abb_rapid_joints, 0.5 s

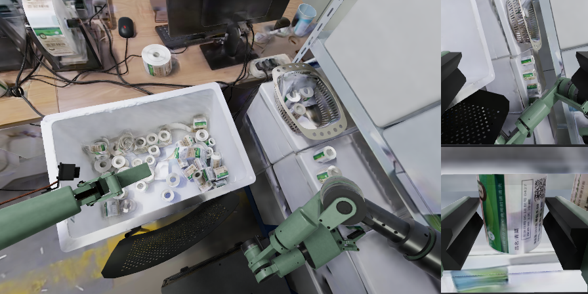R joints -13 107 -36 -80 117 133 30, 220 -403 315, 4 -100 6, 100 4 0, 46. L joints 11 35 -28 -102 -122 35 -40, 532 139 521, 21 -92 -34, -27 -39 88, 74. Camera 424 89 880, 27 -28 -92, -35 -92 17
T_ROB_R: MoveAbsJ [-13.4,106.8,-35.9,-80.4,116.7,132.6,29.7], vmax, fine, tool0;
T_ROB_R: g_MoveTo 46.4;
T_ROB_L: MoveAbsJ [10.8,34.5,-27.9,-101.9,-121.6,34.9,-39.8], vmax, fine, tool0;
T_ROB_L: g_MoveTo 73.9;

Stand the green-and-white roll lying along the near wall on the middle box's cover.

T_ROB_R: MoveAbsJ [-13.4,106.8,-35.9,-80.4,116.7,132.3,29.7], vmax, fine, tool0;
T_ROB_R: g_MoveTo 61.8;
T_ROB_L: MoveAbsJ [10.8,34.8,-27.6,-101.8,-121.6,35.1,-39.7], vmax, fine, tool0;
T_ROB_L: g_MoveTo 75.0;
